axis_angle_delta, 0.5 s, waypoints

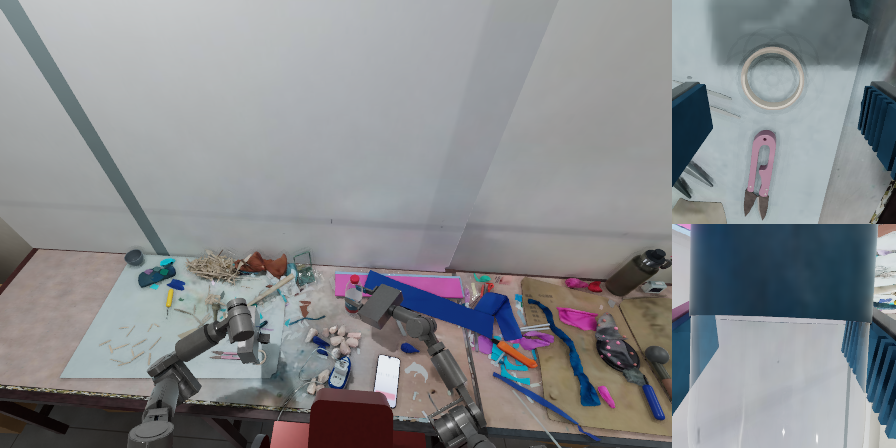R 592 -7 121, 54 76 -37, -82 57 -1, 55. L 374 304 100, 1 0 -100, -99 -17 -2, 66. Camera -57 12 1205, 67 5 -74, 7 -100 0

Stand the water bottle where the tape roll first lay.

right position: -0.4 -1.0 3.4; rotation: -0.74 0.52 -0.43 0.2; gripper: 4.8
left position: 0.0 0.0 0.0; gripper: 6.6
